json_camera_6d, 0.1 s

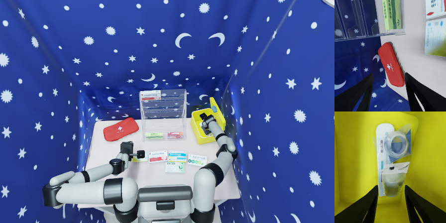R 302 138 1419, 10 36 93, 89 -45 8, 42. L -224 211 1186, 12 -24 96, -7 97 25, 50. Camera 1321, 0 -55 -84
{"right": {"position": [0.302, 0.138, 1.419], "rotation": [-0.444, -0.820, 0.362, 0.891, -0.447, 0.078], "gripper": 0.042}, "left": {"position": [-0.224, 0.211, 1.186], "rotation": [0.991, 0.093, -0.099, -0.066, 0.967, 0.247], "gripper": 0.050}}

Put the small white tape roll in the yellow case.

{"right": {"position": [0.300, 0.138, 1.419], "rotation": [-0.442, -0.820, 0.362, 0.892, -0.443, 0.087], "gripper": 0.044}, "left": {"position": [-0.224, 0.211, 1.186], "rotation": [0.991, 0.094, -0.099, -0.067, 0.967, 0.247], "gripper": 0.049}}
